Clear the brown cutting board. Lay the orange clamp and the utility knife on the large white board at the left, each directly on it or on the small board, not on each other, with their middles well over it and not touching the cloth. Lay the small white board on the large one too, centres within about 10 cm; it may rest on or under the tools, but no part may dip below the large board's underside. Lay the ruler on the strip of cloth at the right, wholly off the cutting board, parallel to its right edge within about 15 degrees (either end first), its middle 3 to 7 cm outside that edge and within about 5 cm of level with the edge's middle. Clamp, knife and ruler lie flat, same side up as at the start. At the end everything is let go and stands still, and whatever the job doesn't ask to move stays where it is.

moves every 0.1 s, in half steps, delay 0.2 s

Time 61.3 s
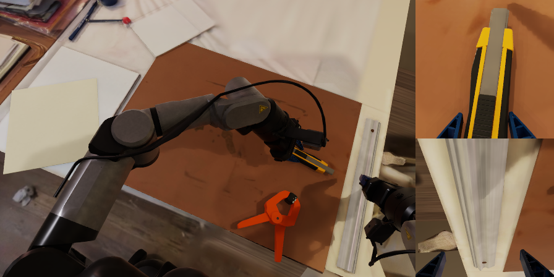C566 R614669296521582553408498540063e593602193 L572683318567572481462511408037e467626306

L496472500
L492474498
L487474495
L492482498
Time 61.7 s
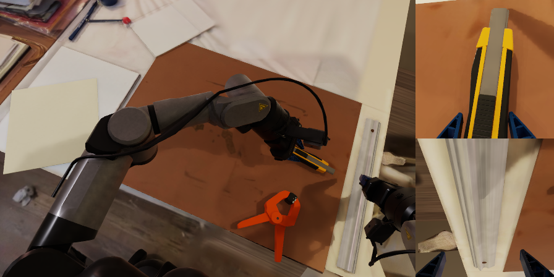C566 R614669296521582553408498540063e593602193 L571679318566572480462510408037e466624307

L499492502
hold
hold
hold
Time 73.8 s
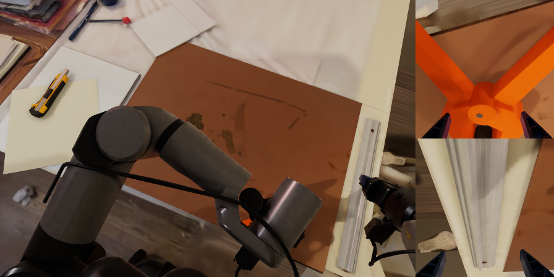C566 R614669296521582553408498540063e593602193 L545672271522597509424511564057e474597296

hold
hold
L504508502500500500540
L506516501500502500540
L506520501500504500526
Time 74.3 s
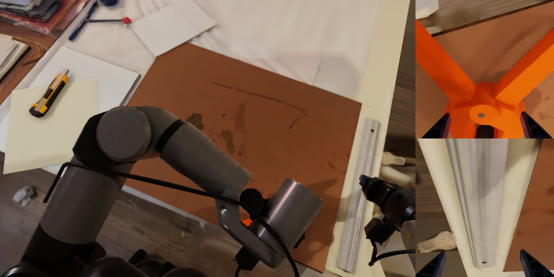C566 R614669296521582553408498540063e593602193 L545672271522597509424511564064e474597296

L504518502500502500507
L502516501
L502516501
L502514501
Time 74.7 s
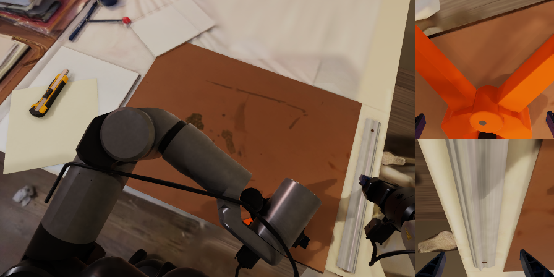C566 R614669296521582553408498540063e593602193 L546675271522597509425511565098e475599296

L502512501e506496494
L503512499e506494494
L502510501
L502510501
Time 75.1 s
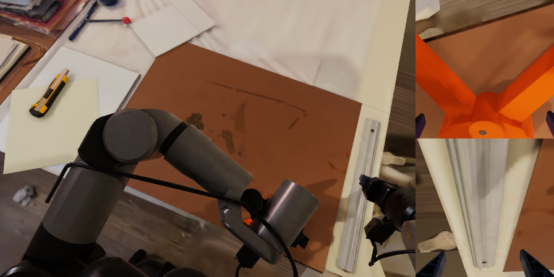C566 R614669296521582553408498540063e593602193 L547677271522597508425511565098e475599296

L502510501
L502510501
L502508501
L502508501
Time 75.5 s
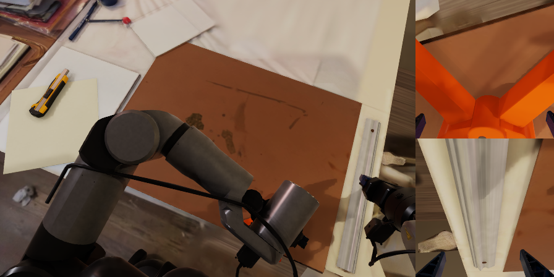C566 R614669296521582553408498540063e593602193 L547679272522597509425511566098e476599295

L502508501
L502510501
L502510501
L502510501
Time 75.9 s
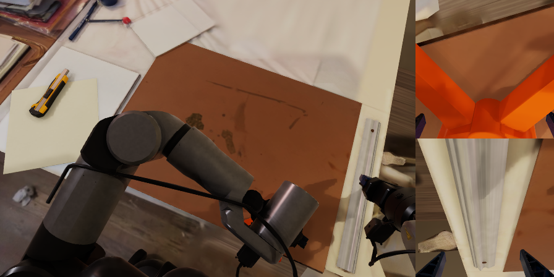C566 R614669296521582553408498540063e593602193 L548680272522597509425511566098e476600295

L502510501
L502510501
L502506501
hold
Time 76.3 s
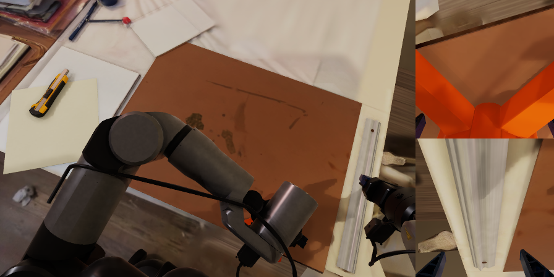C566 R614669296521582553408498540063e593602193 L548682272522597509425511566098e476601295

hold
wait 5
L500500500500500500460
L500500500500500500460
L500500500500500500460
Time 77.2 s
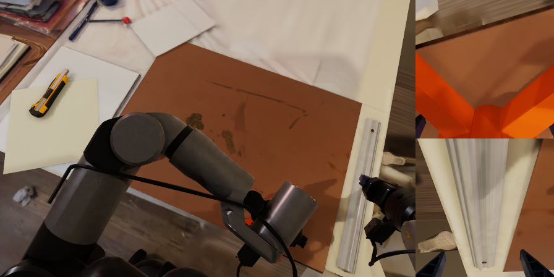C566 R614669296521582553408498540063e593602193 L548682272522597509425511566091e477601295

L500500500500500500460
L500500500500500500460
L500500500500500500460
L496488498
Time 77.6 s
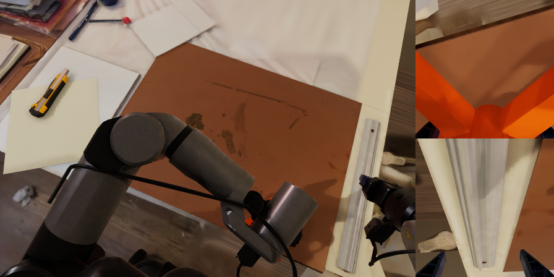C566 R614669296521582553408498540063e593602193 L548682272522597509425511566070e477601295

L494478499
L496474500
L492476498
L487474495
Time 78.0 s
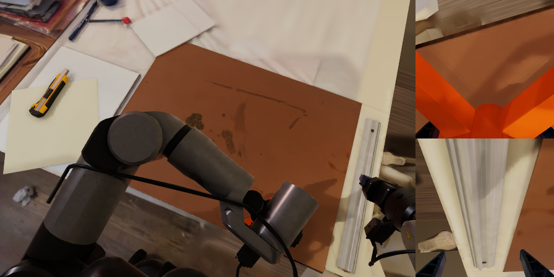C566 R614669296521582553408498540063e593602193 L547680272522597509425511565070e476600295

L490482497
L497492501
hold
hold
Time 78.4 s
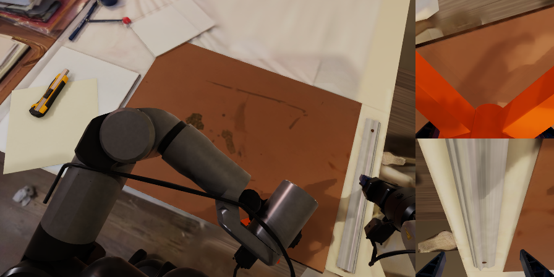C566 R614669296521582553408498540063e593602193 L546677271522597509425511566070e474598296

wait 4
L499498506e497498501
L494494524e487498507
L488492552502496501490e473496517
L476492578502494501490e457496525
L465490599502494501490e440496531
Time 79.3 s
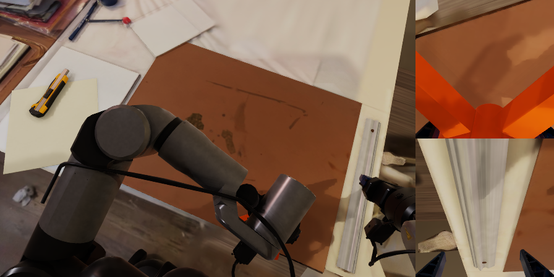C566 R614669296521582553408498540063e593602193 L545675275522597509425511566070e472597297

L451488617500492500490e426498535
L435488629500490500490e413498535
L416492639500488500490e402500531
L398494640499488502490e391500525
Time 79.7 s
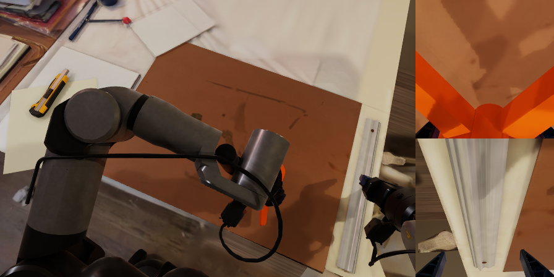C566 R614669296521582553408498540063e593602193 L536672296521597511423510563070e458596303

L376498638499488502490e383502515
L358500633497486501490e376504504
L342504622497486501490e372506493
L329508608497484501490e374508478
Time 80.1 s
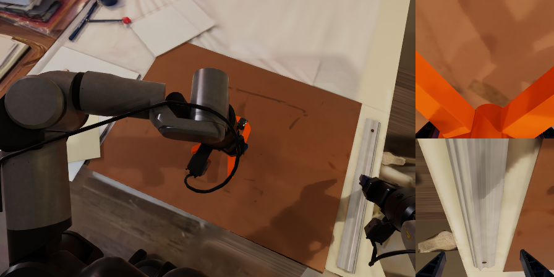C566 R614669296521582553408498540063e593602193 L513671325520597512419509558070e435596307

L318510589497484501490e376508465
L311512569497486501490e381508452
L311514548498486499490e388508442
L316514530498484499490e397508433
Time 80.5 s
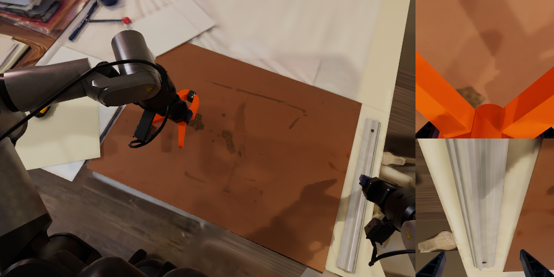C566 R614669296521582553408498540063e593602193 L477672346518598512415509552070e409598302

L323514512498486499490e412508428
L335514498498488499490e424506425
L352510489501488498490e436504425
L372510481501488498490e447504430
